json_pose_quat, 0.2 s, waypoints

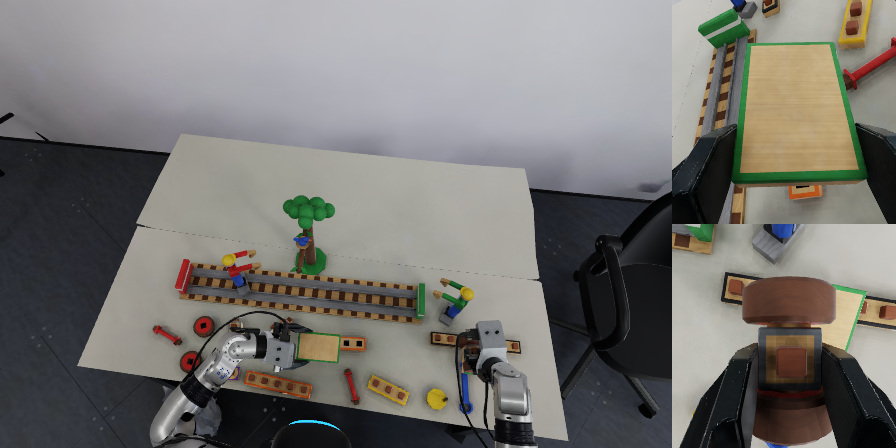R 286 -324 121, 50 8 -86, 14 -99 -1, 31. L 268 51 115, 20 -85 -49, -91 3 -42, 64. Camera 49 -21 1073, 49 3 -87, 9 -100 1
{"right": {"position": [0.286, -0.324, 0.121], "rotation": [0.022, -0.963, -0.065, -0.262], "gripper": 0.031}, "left": {"position": [0.268, 0.051, 0.115], "rotation": [0.203, 0.521, -0.689, 0.461], "gripper": 0.064}}

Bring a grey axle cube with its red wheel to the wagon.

{"right": {"position": [0.294, -0.297, 0.119], "rotation": [0.040, -0.959, -0.123, -0.252], "gripper": 0.000}, "left": {"position": [0.267, 0.051, 0.115], "gripper": 0.022}}
